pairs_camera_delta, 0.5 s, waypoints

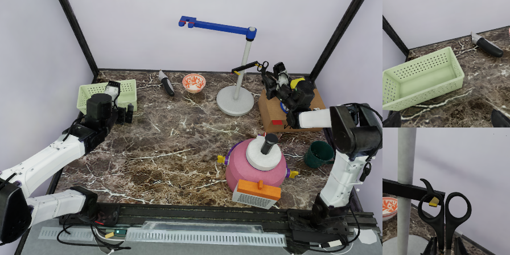R 307 -213 949, -49 -74 47, 86 -50 11, 18. L -277 -89 859, -1 -50 87, 97 19 13, 91. Camera 863, 0 -56 -83

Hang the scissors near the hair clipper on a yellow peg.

R: position x=-5 y=-10 z=+12 rotation rx=+0.2 ry=+0.1 rz=+0.3 grip=-18 | L: position x=+0 y=+0 z=+0
